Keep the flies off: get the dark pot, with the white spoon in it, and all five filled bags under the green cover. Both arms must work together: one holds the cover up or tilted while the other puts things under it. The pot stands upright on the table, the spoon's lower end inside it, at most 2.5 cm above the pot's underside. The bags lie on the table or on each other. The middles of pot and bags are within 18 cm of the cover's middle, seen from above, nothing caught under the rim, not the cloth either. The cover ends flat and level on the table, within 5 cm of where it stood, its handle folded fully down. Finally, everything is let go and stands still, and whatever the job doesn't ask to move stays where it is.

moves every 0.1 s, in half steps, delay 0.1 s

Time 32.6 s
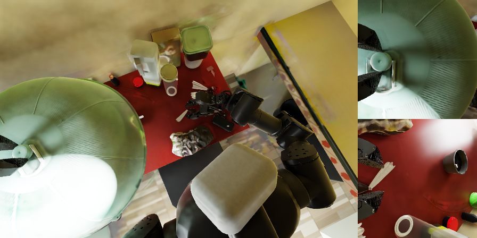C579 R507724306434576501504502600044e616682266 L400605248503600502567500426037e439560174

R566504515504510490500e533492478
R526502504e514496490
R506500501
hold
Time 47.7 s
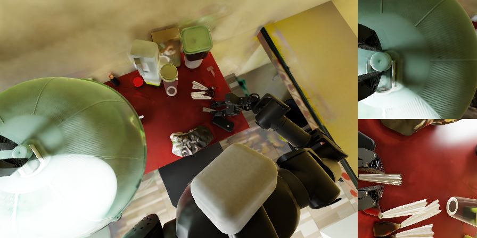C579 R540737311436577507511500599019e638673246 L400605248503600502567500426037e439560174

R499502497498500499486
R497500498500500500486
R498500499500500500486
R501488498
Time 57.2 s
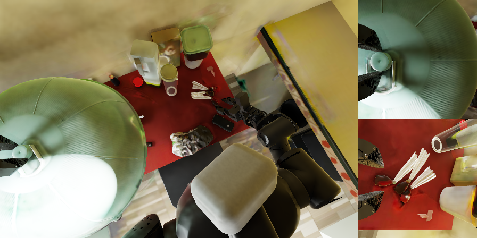C579 R549725318454572552575501566043e619687220 L400605248503600502567500426037e439560174

hold
hold
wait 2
R497510505
R495520509
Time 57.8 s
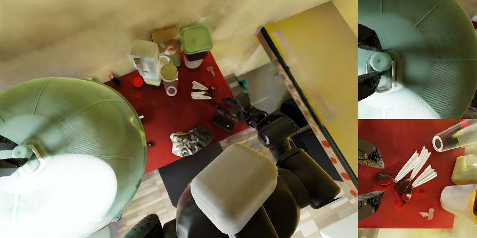C579 R550725319454572552575500566043e619687219 L400605248503600502567500426037e439560174

R492530509500502500500
R492530509501504498500
R492526505
R491524506e504500509
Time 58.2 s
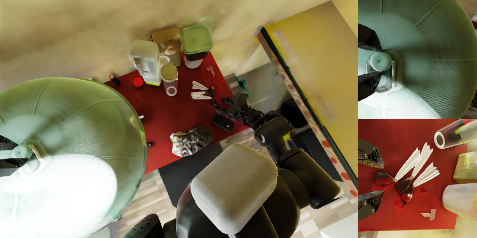C579 R549730320455572553576500565043e618687219 L400605248503600502567500426037e439560174

R491526511500502500500e504500512
R492530509
R490528508498502499500
R493524507
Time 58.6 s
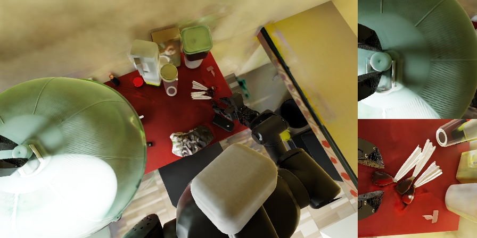C579 R547735322456572554577500564043e618687220 L400605248503600502567500426037e439560174

R495512504500502500460
R499504502500502500460
R500502500500500500466
R500502500500500500481
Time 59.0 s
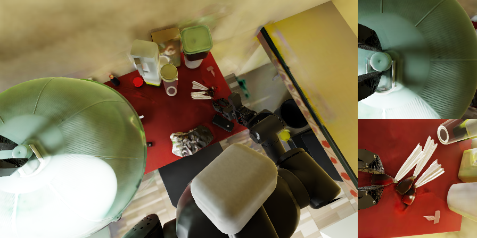C579 R546737323457572554578500563020e617688221 L400605248503600502567500426037e439560174

R500502500500500500481
R501504498500500500481
R504492493
R508482491
R508474491
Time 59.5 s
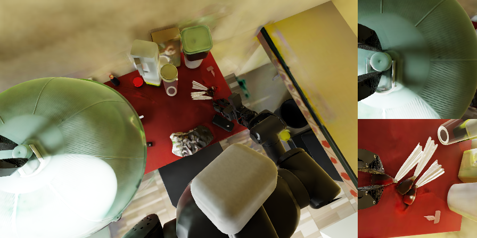C579 R547736322457572554578500563020e618688220 L400605248503600502567500426037e439560174

R509474489
R508474486e514492500
R509474489e516492501
R510482495
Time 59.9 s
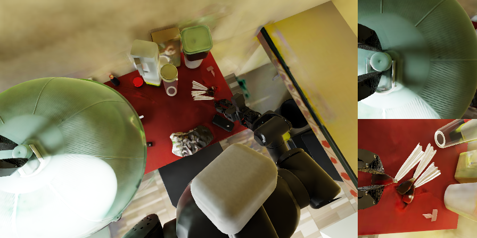C579 R548731320456572554578500563020e620686220 L400605248503600502567500426037e439560174

R509480494502486501490
R507478488502470504490
R512484496504478500490
R516490493503478499490
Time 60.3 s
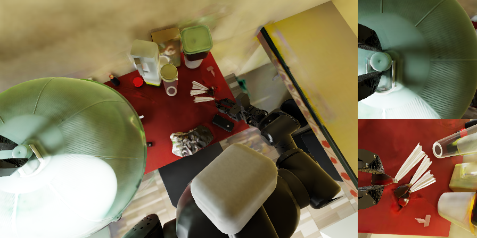C579 R549726318448570549569500572019e628682221 L400605248503600502567500426037e439560174

R510482487502470504490
R515490495502480501490
R511502497
R503504499
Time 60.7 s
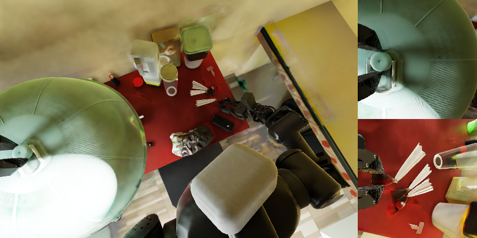C579 R550723317440568542558500582019e636675223 L400605248503600502567500426037e439560174

hold
hold
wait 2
R494502499e497502501
R473506498497498505490e488514509
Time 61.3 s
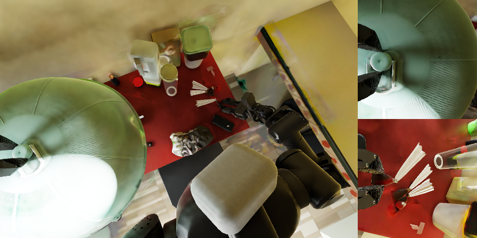C579 R550723317440568542557500582019e636676224 L400605248503600502567500426037e439560174

R441510496495496511490e472528518
R409514495493492515490e456540529
R375512489491486518490e441550541
R346504480489482521490e429552555
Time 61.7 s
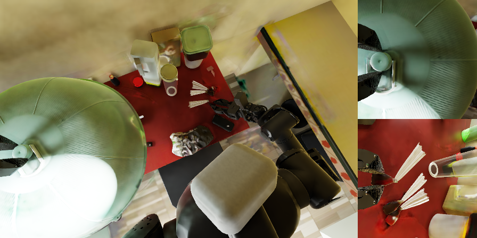C579 R537726315433565536554508584019e630681228 L400605248503600502567500426037e439560174

R321494469491476523490e418550564
R304484456494470522490e407544574
R293472440496462518490e397536582
R293462424500458514490e393524589
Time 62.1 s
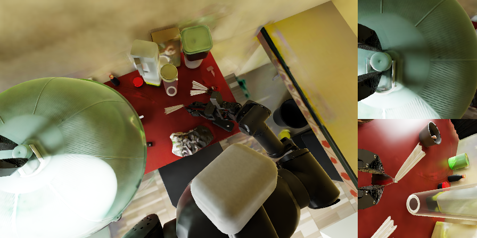C579 R502725308419556519536521591019e613690241 L400605248503600502567500426037e439560174

R304458414506456509490e391510593
R323462402510454504490e392496591
R348466399514452500490e397484587
R376478404519456493490e404474579
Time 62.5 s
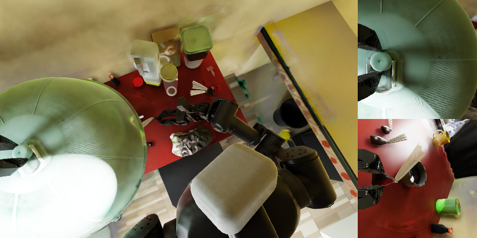C579 R464718290415552494505518598019e593692258 L400605248503600502567500426037e439560174

R402488416522462490490e415468570
R425496430522466490490e427466558
R448504447520472491490e443468547
R467506466516480493490e458474533
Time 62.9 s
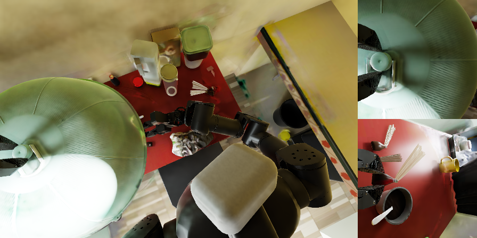C579 R446716274421558480480506598019e577686270 L400605248503600502567500426037e439560174

R481506481510488495490e476484520
R491502495506496499490e488492509
hold
hold
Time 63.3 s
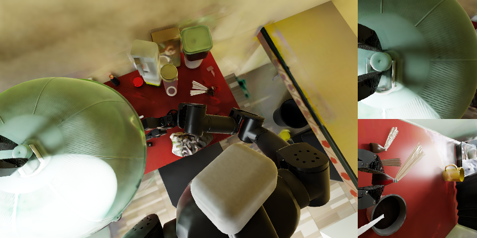C579 R443717270424562478473501596019e572683274 L400605248503600502567500426037e439560174

hold
hold
R499510497
R499522497
R502536501
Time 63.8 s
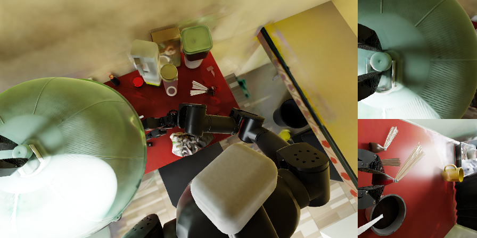C579 R442718270424561478473500596019e572683274 L400605248503600502567500426037e439560174

R503538502
R503536502e506496509
R504536500e504494512
R502524504
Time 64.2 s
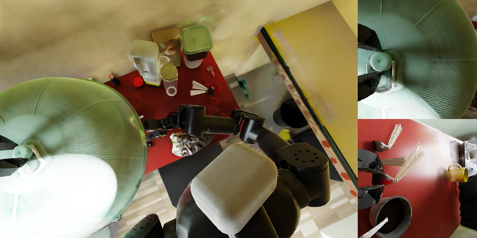C579 R442724270424561478473500596019e574684274 L400605248503600502567500426037e439560174

R502522501
R499526502
R502534501
R503536499e501496506
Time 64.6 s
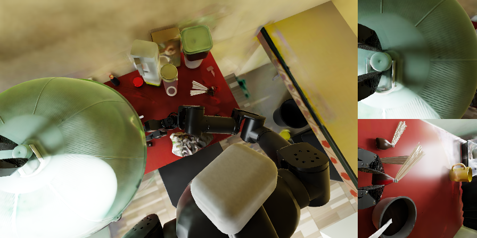C579 R442729270424561478473500596019e574684274 L400605248503600502567500426037e439560174

R503534499e499494509
R504532505
R502524504
R502512501501500498515
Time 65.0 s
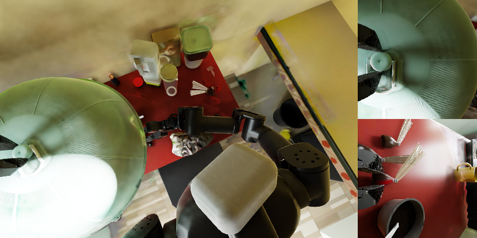C579 R443735270424561478473500596019e575683275 L400605248503600502567500426037e439560174

R500506500501500498515
R500502500501500498514
R500502500501500498506
hold
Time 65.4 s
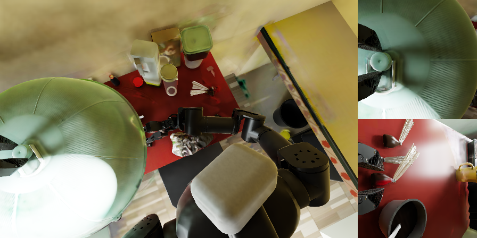C579 R443736270424562478473500596033e575683275 L400605248503600502567500426037e439560174

hold
hold
hold
R502488504500500500511
R505476503500500500511
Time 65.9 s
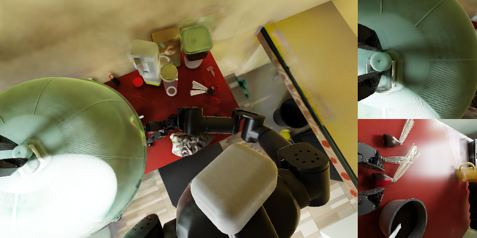C579 R443736270425562479473500596034e575683275 L400605248503600502567500426037e439560174

R507468504500500500508
R507468504
R506468506
R506468506e509486520
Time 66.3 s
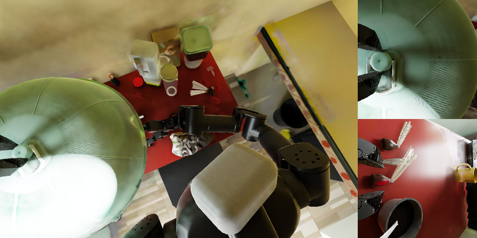C579 R444730270425563478472500596043e576682276 L400605248503600502567500426037e439560174

R507468504e510486522
R509474505
R503486502
R501496503
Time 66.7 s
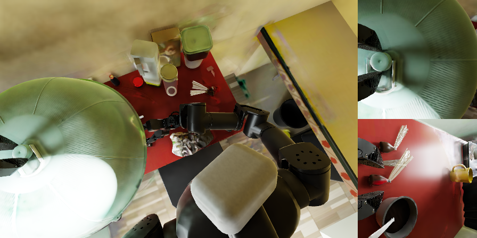C579 R445725270425562478472500596043e577680279 L400605248503600502567500426037e439560174

hold
hold
R505500508497502501500e507502500
R519500526496506500500e519504495
R538500552493510500500e537508493
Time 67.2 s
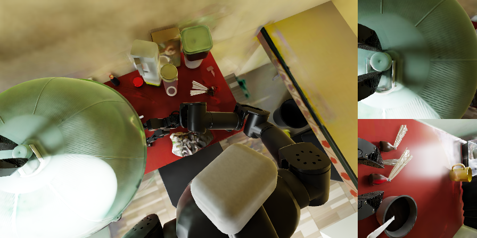C579 R446725272425562479473501596043e578681279 L400605248503600502567500426037e439560174

R560500577491516499500e554512489
R584502599489520498500e569512484
R607502613490522496500e581510479
R632504624491526495500e590504476
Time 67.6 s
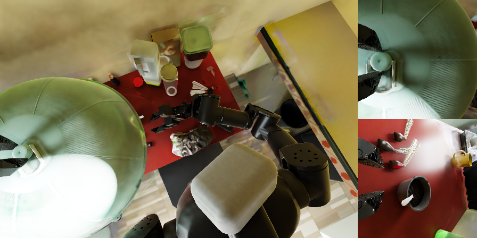C579 R460725287423562483483507598043e589682277 L400605248503600502567500426037e439560174

R653502625494528494500e600498472
R673500623497528489500e603490470
R684494614500524488500e601482470
R687484604503522488500e599472469
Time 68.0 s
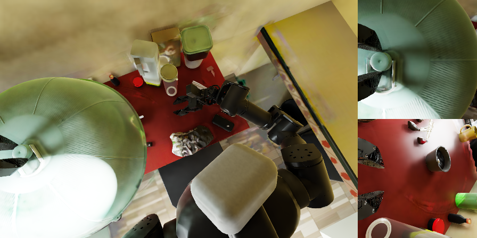C579 R491725311425566494502511599043e608681272 L400605248503600502567500426037e439560174

R684478590505520484500e593466471
R673468574508518484500e584460474
R655460558508514484500e573458477
R632460542508510484500e561460481
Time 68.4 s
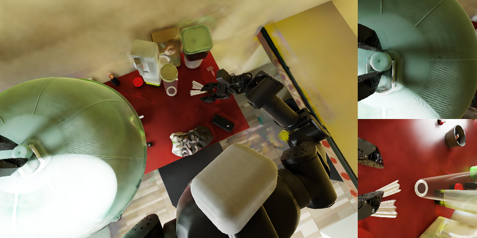C579 R527720328433574505515507599043e626674267 L400605248503600502567500426037e439560174

R602462533508508486500e547466485
R575470520506504490500e535472489
R543482510503502495500e521482492
R518494504e509492496
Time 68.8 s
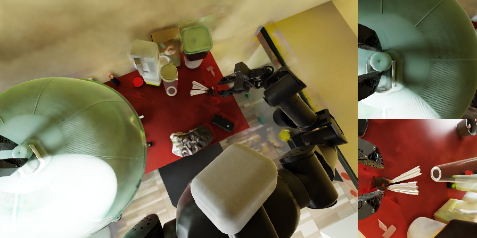C579 R546713334439579512520501598043e635668264 L400605248503600502567500426037e439560174

R504498498
R501500498
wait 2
R500510507500488500496
R500518514500476500500
